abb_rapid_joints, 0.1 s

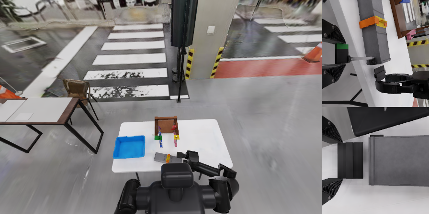R joints -26 -40 66 -115 37 79 72, 320 -192 30, 1 -1 -100, 97 -25 1, 65. L joints 24 26 -64 -103 -1 0 50, 174 -35 51, 86 -27 -44, -35 -93 -11, 38. Camera -84 47 1376, 65 1 -76, -2 -100 -3
T_ROB_R: MoveAbsJ [-26.4,-39.5,66.4,-115.1,37.0,79.1,72.0], vmax, fine, tool0;
T_ROB_R: g_MoveTo 64.8;
T_ROB_L: MoveAbsJ [24.3,25.8,-63.6,-103.3,-0.7,0.3,49.9], vmax, fine, tool0;
T_ROB_L: g_MoveTo 37.6;

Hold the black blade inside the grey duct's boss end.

T_ROB_R: MoveAbsJ [-26.5,-39.5,66.5,-115.1,36.6,79.1,71.7], vmax, fine, tool0;
T_ROB_R: g_MoveTo 24.4;
T_ROB_L: MoveAbsJ [24.2,22.4,-63.1,-100.7,1.7,-0.5,49.9], vmax, fine, tool0;
T_ROB_L: g_MoveTo 0.0;
